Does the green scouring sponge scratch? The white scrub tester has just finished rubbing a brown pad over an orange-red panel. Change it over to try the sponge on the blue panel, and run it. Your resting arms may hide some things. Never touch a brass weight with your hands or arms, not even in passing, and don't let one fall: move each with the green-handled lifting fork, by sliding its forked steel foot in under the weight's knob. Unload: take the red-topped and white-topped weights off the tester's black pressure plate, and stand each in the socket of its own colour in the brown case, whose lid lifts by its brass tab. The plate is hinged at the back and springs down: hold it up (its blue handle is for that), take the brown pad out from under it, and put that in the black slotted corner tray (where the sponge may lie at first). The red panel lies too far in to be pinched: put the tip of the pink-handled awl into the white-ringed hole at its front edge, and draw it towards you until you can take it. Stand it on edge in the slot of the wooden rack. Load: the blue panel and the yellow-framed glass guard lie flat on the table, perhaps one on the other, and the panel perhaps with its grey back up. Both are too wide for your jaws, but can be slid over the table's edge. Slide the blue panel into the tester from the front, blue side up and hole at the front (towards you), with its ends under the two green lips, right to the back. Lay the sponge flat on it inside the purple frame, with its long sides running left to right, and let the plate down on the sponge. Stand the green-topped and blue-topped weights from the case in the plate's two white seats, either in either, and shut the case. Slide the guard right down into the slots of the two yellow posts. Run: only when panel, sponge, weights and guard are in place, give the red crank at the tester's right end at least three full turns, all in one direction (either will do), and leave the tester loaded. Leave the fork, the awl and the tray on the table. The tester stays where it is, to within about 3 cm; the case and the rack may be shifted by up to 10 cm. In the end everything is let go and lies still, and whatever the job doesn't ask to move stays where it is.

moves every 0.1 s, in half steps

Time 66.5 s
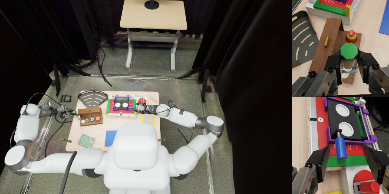C560 R481806397433561543515455588051e609733325 L368792375560574530543502410020e353710273

R504528501513490487500 L494574508497492500490
R501518501509494492500 L494552503497494500490
R500516500507494493500 L496542504500494500490
R500514500507494493500 L496538507
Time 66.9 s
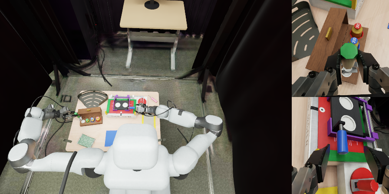C560 R482810398435562544508448585051e608733327 L367802377559574532547502411020e353712275

R500514500507496493500 L501540501497496500490
R499512499507496496500e497508500 L499532504
R497510497504496496500e497508500 L499526504
R497508497503496497500 L500522503500496500490
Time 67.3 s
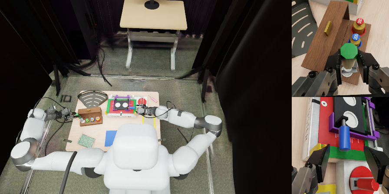C560 R482812398436562545505444583051e608733327 L367807378558575533548501412020e353714278

R497504500 L499518501
R497506497503498497500 L500518497
R499508496503498497500 L500516503
R496508496503496497500 L500518503500498500490
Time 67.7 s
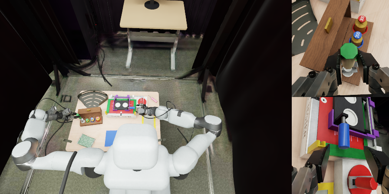C560 R483813398437562546503442582051e608734327 L367810379558574534549501413020e353715278

R496504496 L499512501
R496502496 L499508499
R497500497
R497500497
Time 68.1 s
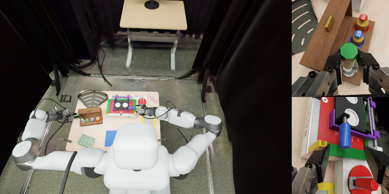C560 R483814398437563546502442582051e608734327 L367811379557574534550501413020e353715279

R497500497
R496500499
hold
hold
hold
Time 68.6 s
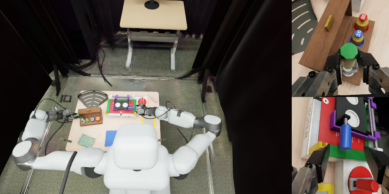C560 R482814398437563546501442582051e607734327 L367811379557575534550501413020e353715279

hold
L501504499
L500508497
L500512497
L500514497
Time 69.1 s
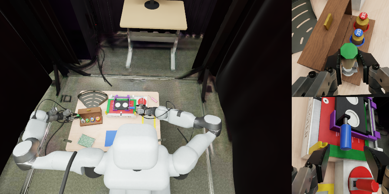C560 R482814398437563545501442582051e607733328 L367813378557574534550501413020e354715279

R498494507485502495486 L499516499
R498486516470504492486 L499516499
R491482525468504492490 L500516500
R490494524466504491500 L500514500
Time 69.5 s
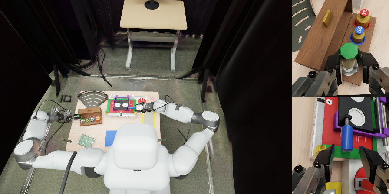C560 R481813398441574531500461592038e602730333 L367816378557574534550501413020e354716280

R486504520466504491500 L501510499
R487504521466506491500 L500504497
R483516520468506492500 L506502486
R477524522468506492500 L513500476
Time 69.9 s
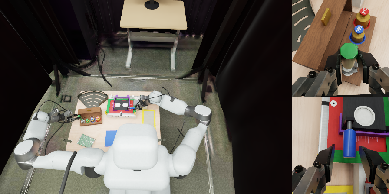C560 R477816400446583513500485599037e591729342 L368817377557574535550502414020e354716279

R474538519480504494500 L517502469
R474546519494504497500 L520502469
R487536507499502499471 L523502461
R497516500500500500471 L526500455
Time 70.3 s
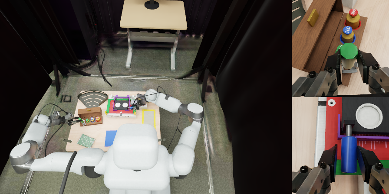C560 R473822402448585508501491600025e583731347 L371817371557574535550502414020e353711275

R501500504500500500480e499484504 L547492460497504500490
R500500500500500500489e499482504 L566482467497506500490
R500500500500500500489 L563482478499506499490
R500500500500500500489 L561496483
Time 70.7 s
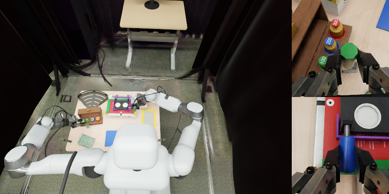C560 R473822402448585508501491600020e583729347 L381814366558575533549501413020e353706270

L565510484
L577520476499504499490
L556514480
R501478510504502501490e504472504 L554516481499504499490
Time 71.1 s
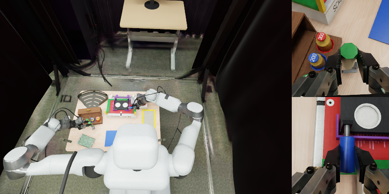C560 R473822402448585509501490600020e583728347 L393817364559574532547501412020e353705269

R501458518508502500490e507460504 L560520484
R501442524513500499490 L575524477497506500490
R501458521508500500490 L555516483
R501456533510500502490 L528520489
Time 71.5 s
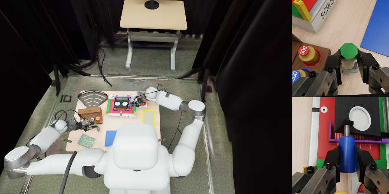C560 R473814406448584513501485599020e584723348 L404821361559575531545501411020e353706270

R501446544514500500490 L506528494500502500490
R501446547514500500490 L503528494
R502452557514502500490 L499514496500502500531
R503456564514502500490 L499504499500502500531
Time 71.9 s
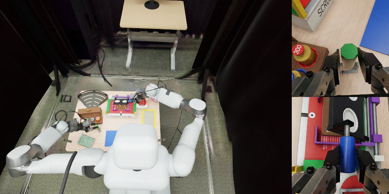C560 R472806413448583519501478597020e583719348 L404824361560574530544501410033e353707271

R503462564514502500490e489472508 L499502499499500501525
R506472569514502500490e484478510 L500502497499500501508
R507478576516502499490
R510484568514502497490
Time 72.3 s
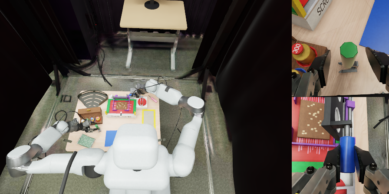C560 R472800425447581527501469595020e580716350 L404825360560575530545500410049e353707271

R510496562511502497490 L493470498500502503540
R509502567513502499490 L487442498500504503540
R507506568513502499490 L483426505501502504536
R509514564513502499490 L512452527500506508517
